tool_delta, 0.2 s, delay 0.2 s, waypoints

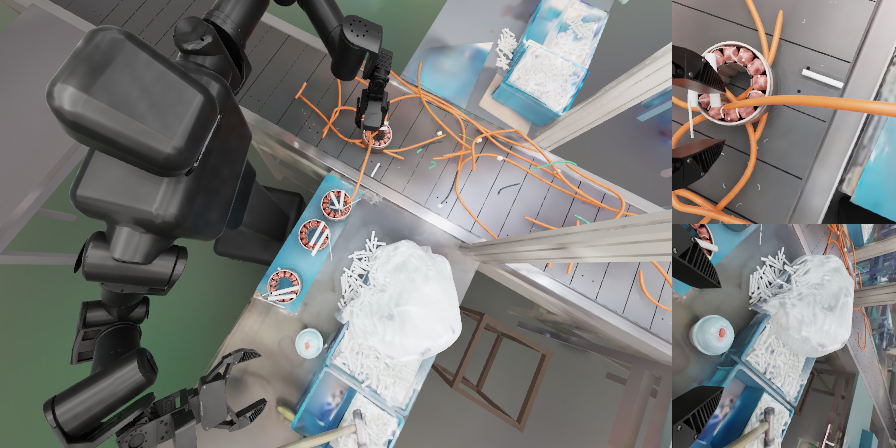R -160 594 -253, 82 56 15, 18 0 -98, 94. L 117 741 503, 0 100 0, -99 0 16, 50. Camera 825, 0 98 18, 100 0 0

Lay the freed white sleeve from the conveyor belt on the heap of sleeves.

L586453510500499531501
